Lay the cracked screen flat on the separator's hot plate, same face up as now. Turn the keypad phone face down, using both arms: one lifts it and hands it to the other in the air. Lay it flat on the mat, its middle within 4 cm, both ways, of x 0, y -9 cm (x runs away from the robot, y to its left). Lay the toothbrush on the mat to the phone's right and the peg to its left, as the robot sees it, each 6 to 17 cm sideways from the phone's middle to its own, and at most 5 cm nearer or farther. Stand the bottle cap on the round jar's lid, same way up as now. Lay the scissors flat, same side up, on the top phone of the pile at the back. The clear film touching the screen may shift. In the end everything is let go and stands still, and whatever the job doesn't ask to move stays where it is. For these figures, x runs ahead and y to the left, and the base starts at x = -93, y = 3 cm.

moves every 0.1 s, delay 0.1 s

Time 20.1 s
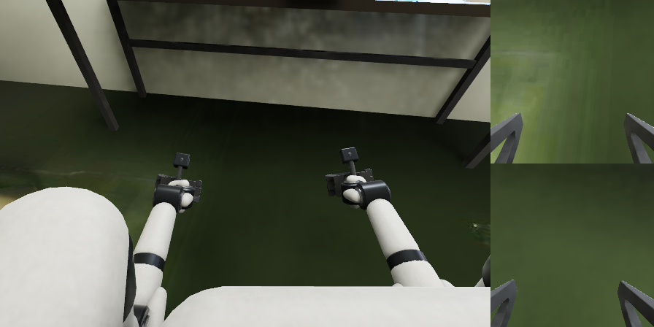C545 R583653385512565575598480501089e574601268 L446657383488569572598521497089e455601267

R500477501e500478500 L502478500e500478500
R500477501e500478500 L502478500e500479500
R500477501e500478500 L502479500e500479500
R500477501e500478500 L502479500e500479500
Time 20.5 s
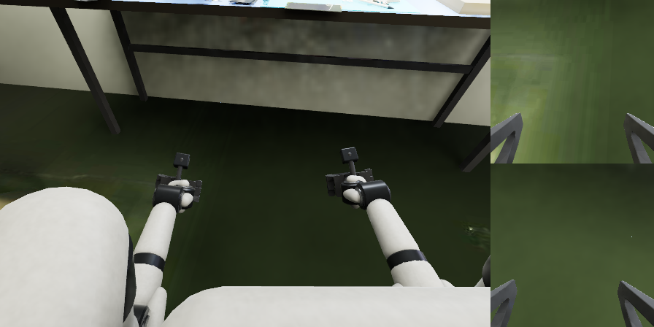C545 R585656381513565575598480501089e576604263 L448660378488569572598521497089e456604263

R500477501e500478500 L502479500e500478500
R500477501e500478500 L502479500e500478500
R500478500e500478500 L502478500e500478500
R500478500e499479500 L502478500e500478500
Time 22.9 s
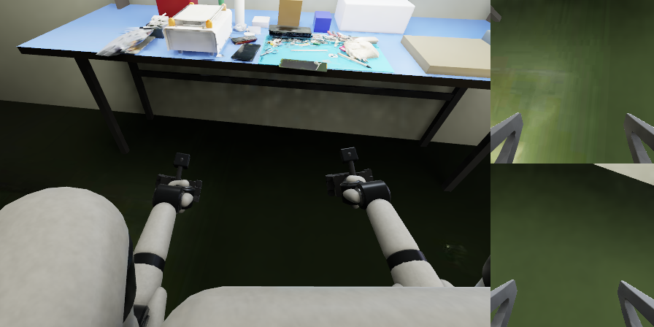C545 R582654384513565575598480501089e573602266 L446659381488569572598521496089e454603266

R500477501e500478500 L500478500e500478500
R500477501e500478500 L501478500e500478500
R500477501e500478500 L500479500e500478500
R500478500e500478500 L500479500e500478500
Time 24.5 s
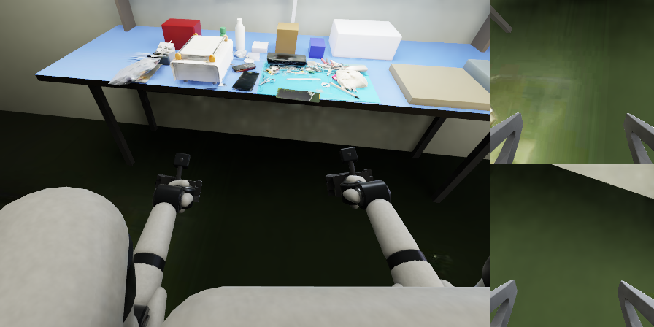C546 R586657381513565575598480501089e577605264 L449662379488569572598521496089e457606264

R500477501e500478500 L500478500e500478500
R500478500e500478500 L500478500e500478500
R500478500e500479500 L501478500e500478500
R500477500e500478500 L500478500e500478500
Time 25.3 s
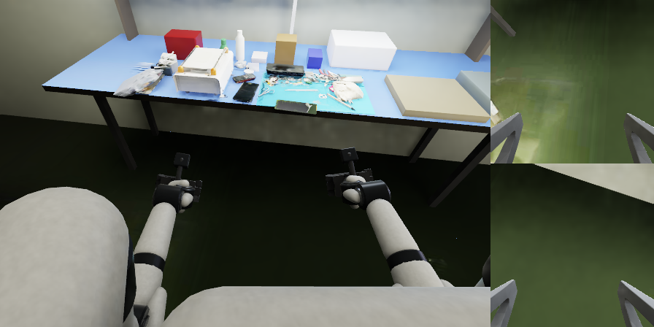C545 R582654384513565575598480501089e574602266 L445658382488569572598521496089e453602266

R500498500e500499500 Le500499500
R500498500e500499500 Le500499500
hold
R500498501
R500498501
R500498501
R500498501
R500498500
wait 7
R499489496499495499500 L505491496498504501500
R497480492497490499500 L509483492497509501500
R494467485494481498500 L517470487495516502500
R493460479492475497500 L519464480492520503500
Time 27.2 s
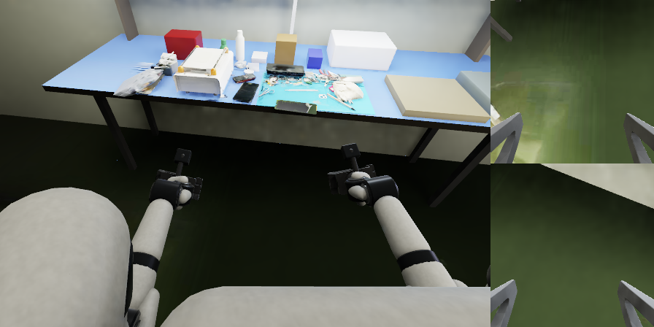C545 R580646381503568573597479516089e582598263 L449650380495571570596522484089e446599265

R494451475491471496500 L523456477491525504500
R494448472490469496500 L522452475490527505500
R496442474491468495500 L522447477491527506500
R497440475492468495500 L522446477491527506500
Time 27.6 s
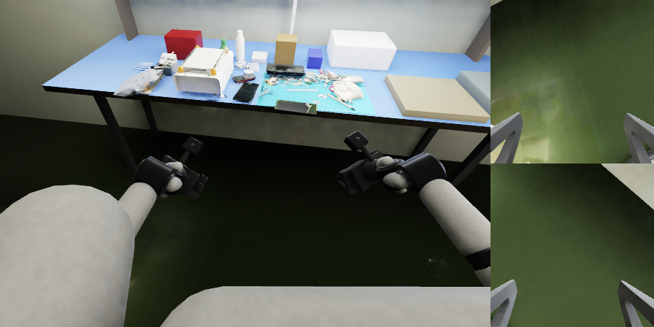C545 R576626370475578558579482558089e603582259 L459632370515580558582522447089e429587264

R495442474491468495500 L523447476490527505500
R494443474491468495500 L521446476491527506500
R494442474491468495500 L520445477491527506500
R494442474492469495500 L521445477491527505500
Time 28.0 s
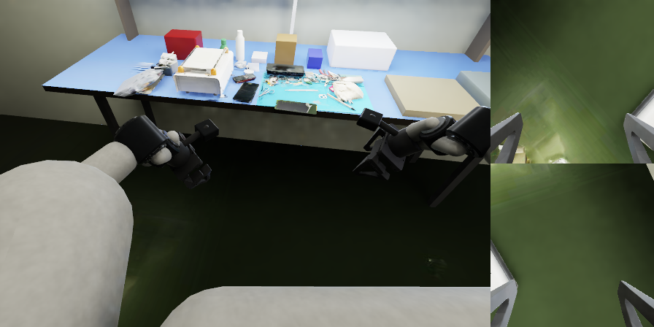C545 R573603359457585530544490589089e617558260 L470611359529589536553516417089e416564270

R494448476492472496500 L522443479492526505500
R494453478493474496500 L523442479492527505500e497433513
R497463484494481497500 L521447482494525505500e501442510
R500472489496487498500 L514451488495520505500
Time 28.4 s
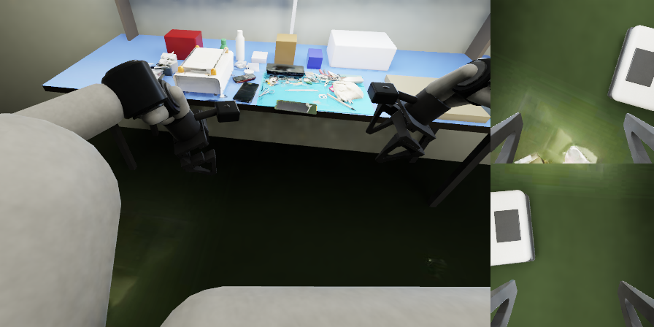C545 R569584349454589505508499600089e620542261 L481590348533594511516505402089e412541275

R501485495498493499500e500481502 L510464491496515503500
R502495500e500483500 L510474492497512502500
R503497502 L505488496498506501500
R503495503 L502496501e502491501
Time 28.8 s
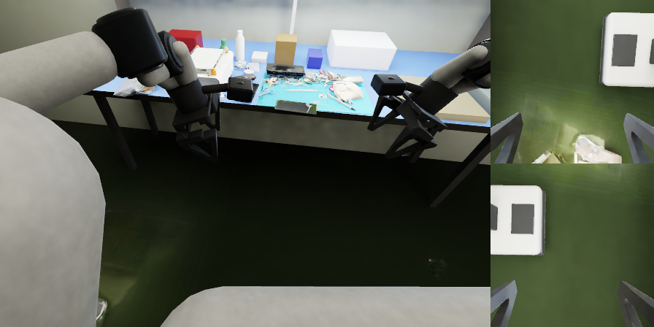C545 R569581347455589499501502600089e620536262 L485579344531595501500501400089e414531277

R502497502 L499499502e501494500
R502498502 L500498502
R502498503 L500498502
R502498503 L500498502
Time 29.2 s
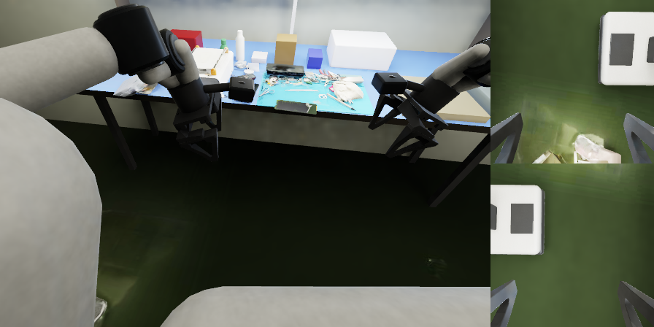C545 R569581347455589499501502600089e620535262 L485580344531595500499500400089e414530278

R502498503 L500498502
R502498502 L500498502
R503498502 L500498502
R502498502 L501499502
R502498502 L500499502
R502499502
R502498502
R502498503 B505499501
R501498503 B510498502
R502499502 B514498502
R502498502 B518497502
R502498502 B518497502
R502499502 B519496502
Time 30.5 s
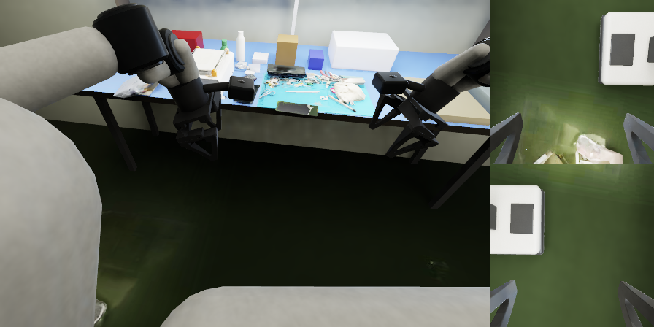C546 R569584349455589498500502600089e622539264 L485583345531595500501500400089e416534277

R502499502 B519496502
R502498502 B519496502
R501498502 B519496502
R501498502 B519496502
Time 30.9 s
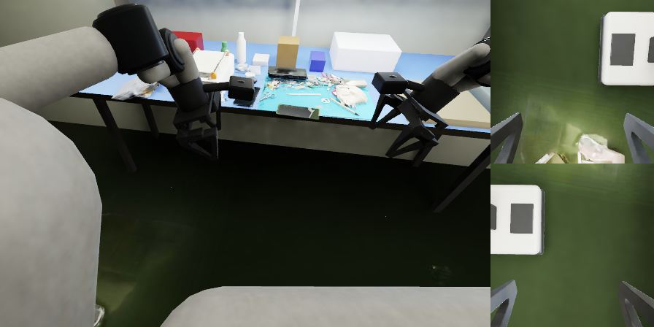C545 R569582349455589498500502600089e621536264 L484580345531595500501500400089e415531277

R501498502 B518496502
R501499502 B518496502
R502499502 B518496502
R502499502 B519496502
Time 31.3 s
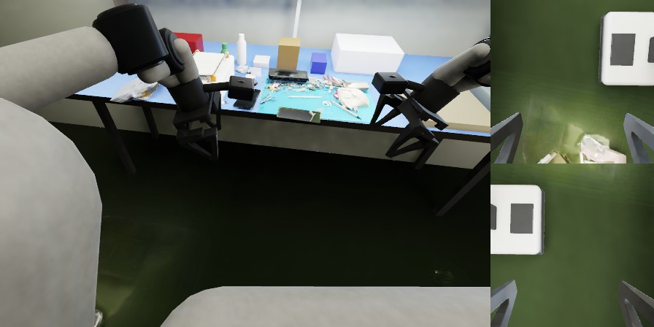C546 R568583352455589498499502600089e621538268 L483582348531595501502500400089e415532279

R502499502 B519496502
R502498502 B519496502
R501498502 B519496502
R501498502 B519496502
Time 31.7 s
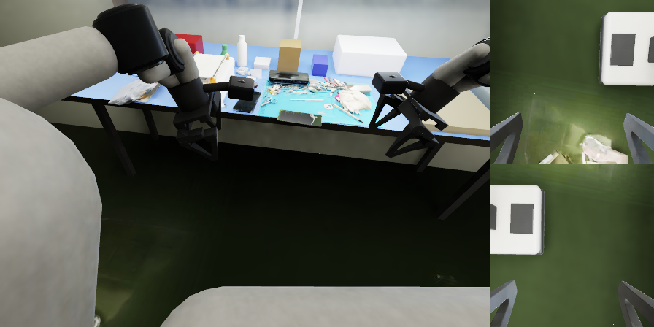C545 R569583351455589499501502600089e621537266 L484582348531595500500500400089e415532280

R502499502 B519496501
R502499502 B519496501
R502499502 B518496502
R502498502 B518496502
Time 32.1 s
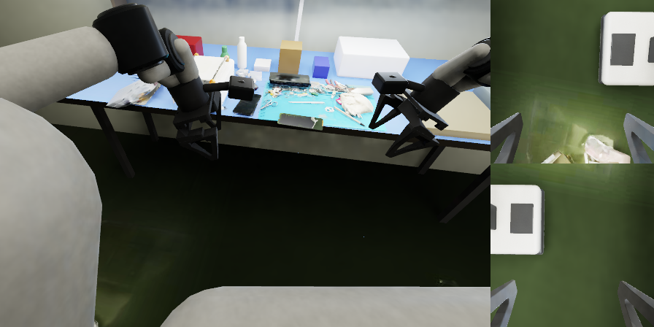C545 R576583349455589499501502600089e627537264 L491581346531595500500500400089e421532278

R501498502 B518496502
R501499502 B519496502
R501499502 B519496502
R501499501 B519496502
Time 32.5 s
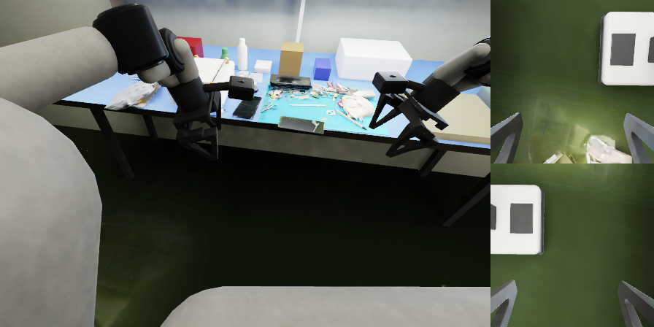C546 R571582348455589499500502600089e623537263 L486581345531595500501500400089e416531277

R501499501 B519496502
B518496502
B518496502
B518496502
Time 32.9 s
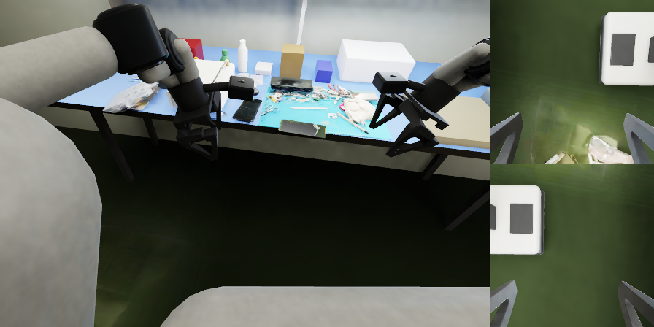C546 R568579346455589498499502600089e621533261 L483578341531595501502500400089e414528272

B519497502
B519497502
B519496502
B519496502
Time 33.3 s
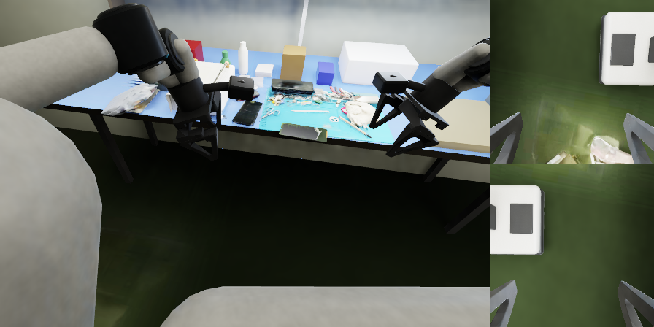C546 R568582348455589499500502600089e620537263 L483581344531595501501500400089e414532276

B519496502
B519496502
B519496502
B518496502
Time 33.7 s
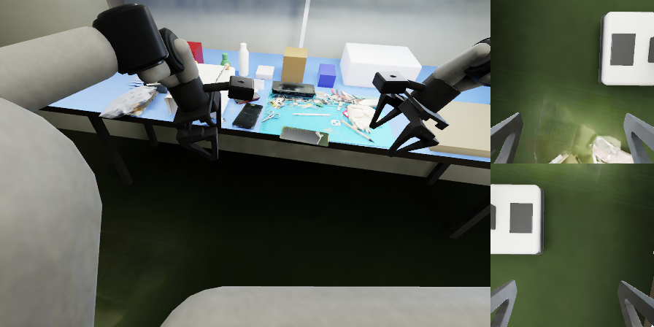C545 R571582350455589499501501600089e622536265 L486581347531595500500500400089e416531280

B518496502
B518496502
B519496502
B519496502
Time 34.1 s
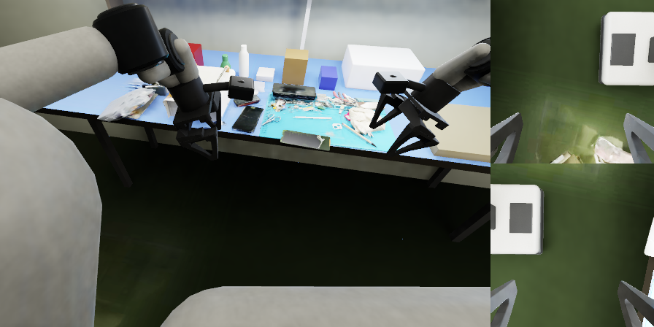C546 R571582348455589499500501600089e623537263 L486581344531595500501500400089e417531276

B519496502
B519496502
B518496502
B518496502
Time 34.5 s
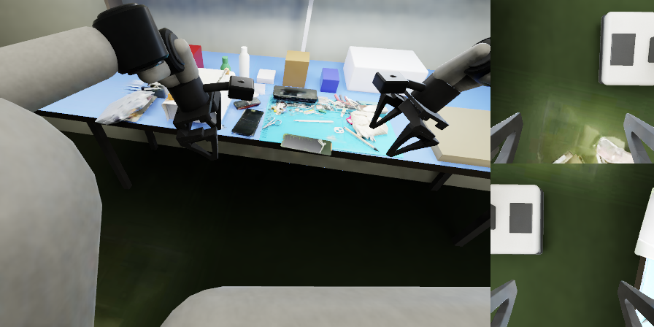C546 R569583348455589499501501600089e621538262 L484582344531595500501500400089e415532276

B518496502
B519496502
B519496502
B519496502
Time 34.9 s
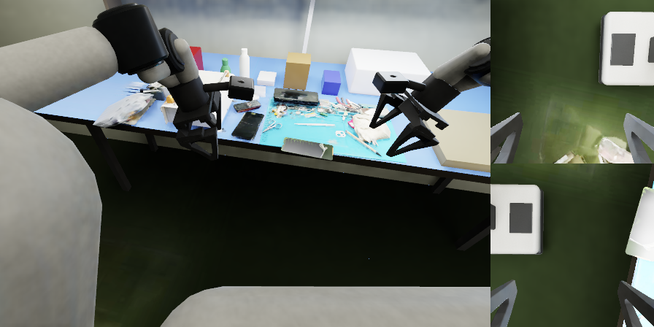C546 R570584348455589499500501600089e622538263 L485583343531595501501500400089e416533275

B519496502
B519496501
B519496502
B518496502
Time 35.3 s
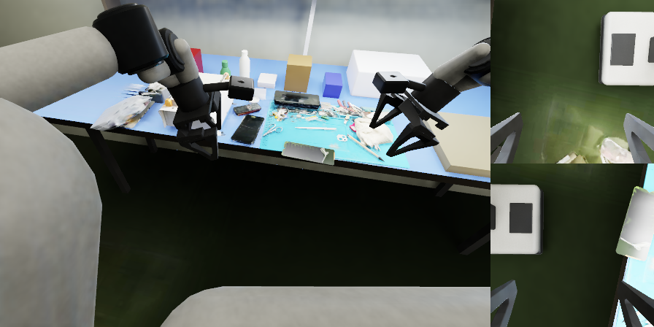C545 R569583348455589499501501600089e620538263 L484582344531595500501500400089e414532276

B518496502
B518497502
B519497502
B519496502
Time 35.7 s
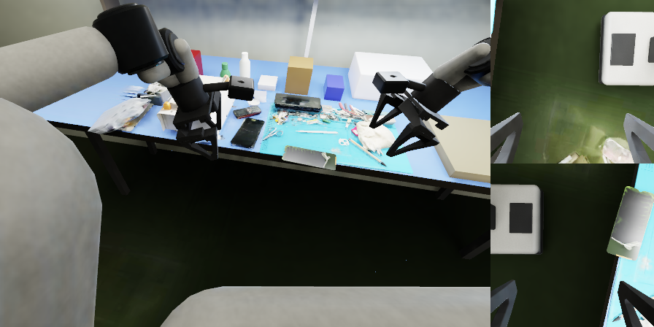C546 R571586349455589499500501600089e623540263 L486585345531595500501500400089e417535277

B519496502
B519496502
B518496502
B518496502
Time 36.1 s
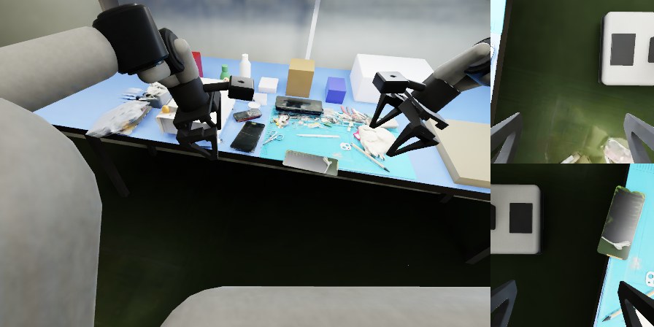C546 R570583345455589499501501600089e621538260 L485582342531595500501500400089e415533274

B518496502
B519496502
B519496502
B519496502
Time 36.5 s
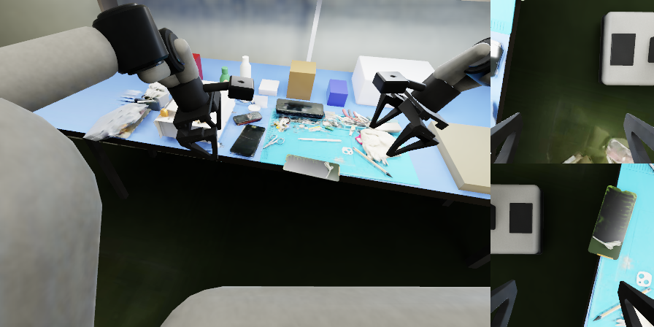C545 R570583349455589499501501600089e621538264 L485582345531595500501500400089e415533277

B519496502
B519496502
B518496502
B518496502
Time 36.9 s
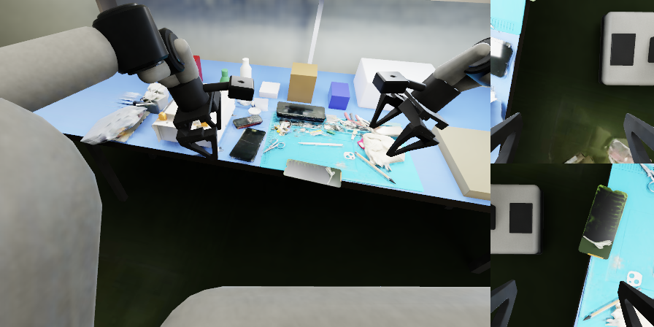C545 R572587352455589499501501600089e624541266 L487586348531595500501500400089e417536280

B518496502
B519496502
B519496502
B519496502
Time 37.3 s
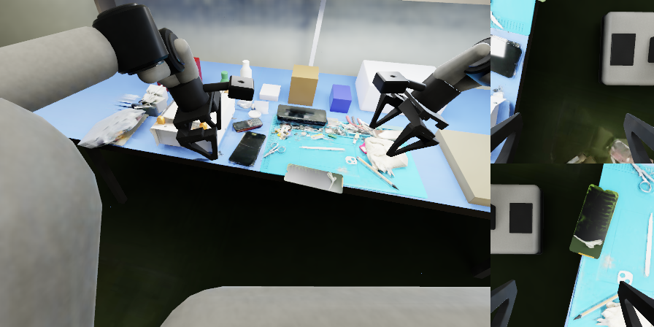C546 R570583350455589499501501600089e621537265 L485582347531595500500500400089e415532279

B519496502
B518496502
B518496502
B518496502
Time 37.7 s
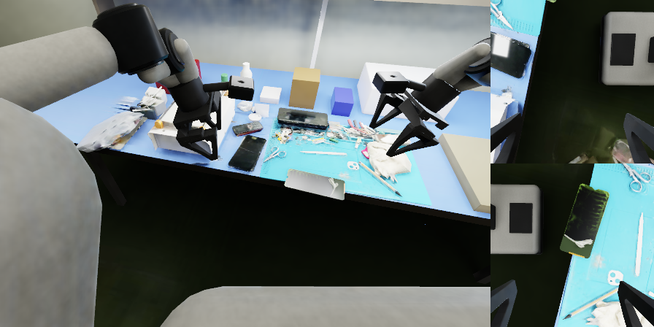C545 R570582350455589499501501600089e621536265 L484581346531595500501500400089e415531279

B519496502
B519496502
B519496502
B519496502
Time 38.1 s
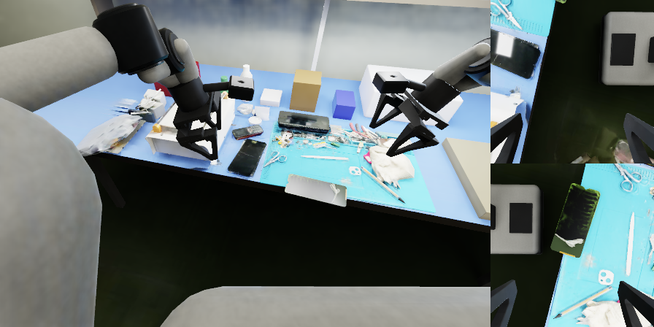C546 R568580349455589499500501600089e621535264 L483579344531595501502500400089e414529275

B518496501
B518496501
B518496502
B519496502
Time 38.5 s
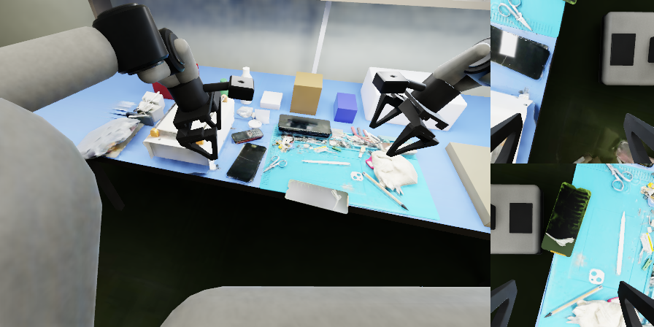C546 R569583349455589500502501600089e620537263 L484582346531595500500500400089e414532278

B519496502
B519496502
B519497502
B518497502
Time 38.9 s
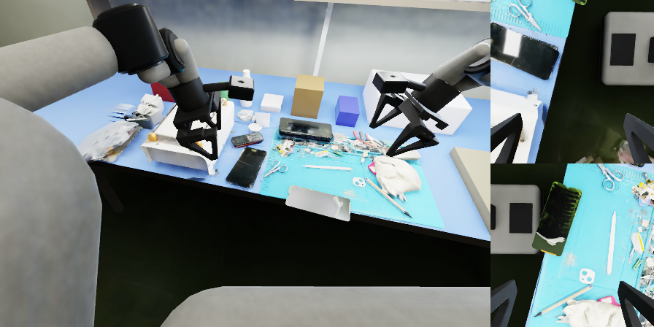C546 R572583350455589499500501600089e624538265 L487582346531595501501500400089e418532277

B518496502
B518496502
B519496502
B519496502
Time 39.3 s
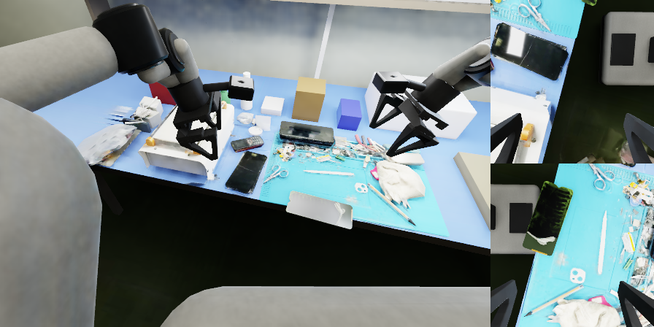C546 R573581346455589499500501600089e625535261 L488580342531595501501500400089e419530274

B519496502
B519496502
B519496502
B518496502
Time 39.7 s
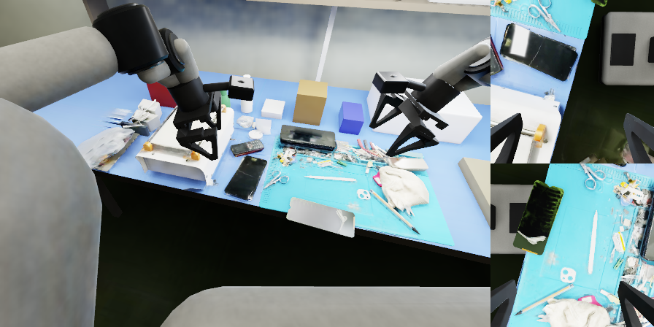C546 R567584347455589499501501600089e619539261 L482583343531595500501500400089e413533275

B518496502
B518496502
B519496502
B519496502
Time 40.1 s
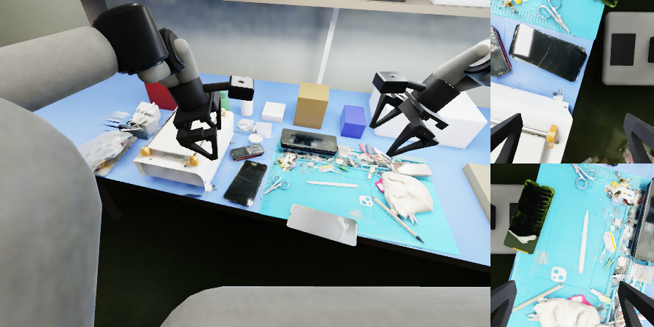C545 R571583350455589499500501600089e623537265 L486582346531595501501500400089e417532277

B519496502
B519496502
B518496502
B518496502
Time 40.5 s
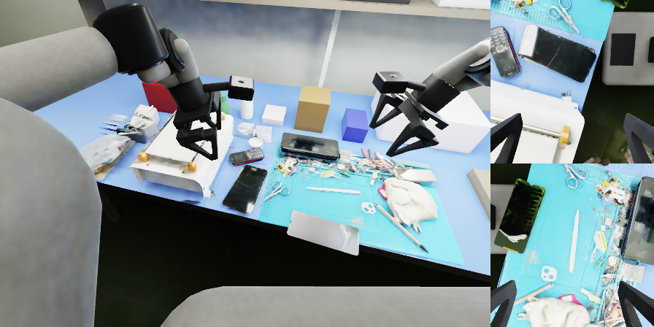C546 R571582348455589499500501600089e623537263 L486581344531595501501500400089e417532275

B518496502
B518496502
B519496502
B519496502
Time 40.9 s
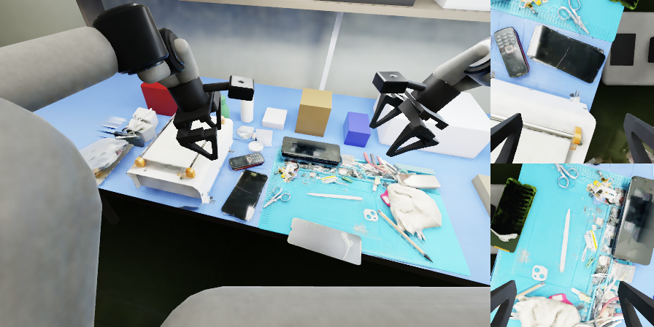C545 R568584351455589499500501600089e620539265 L483583346531595501501500400089e414533278

B519496502
B519496502
B518496502
B518496502
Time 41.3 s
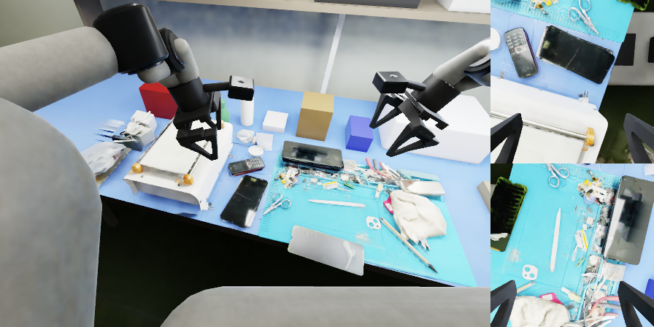C546 R571582346455589499501501600089e622537260 L486581342531595500501500400089e416531274

B518496501
B519496501
B519496502
B519496502
